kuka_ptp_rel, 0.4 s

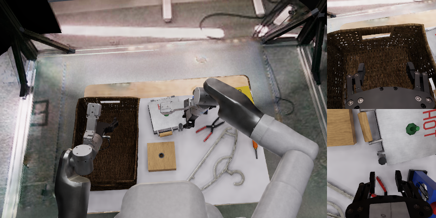R joints 68 37 -81 -86 9 45 62, 456 -106 120, 7 24 -97, 100 -4 6, 35. L joints 6 20 4 -125 -29 62 10, 459 212 181, 78 -13 -61, -17 -99 0, 70. Camera 14 -5 1238, 41 -1 -91, -7 -100 -2

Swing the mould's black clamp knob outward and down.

R: PTP_REL {A1 5.21, A2 -3.91, A3 -7.00, A4 4.67, A5 2.53, A6 -4.35, A7 1.73}
R: GRIP(33.3)
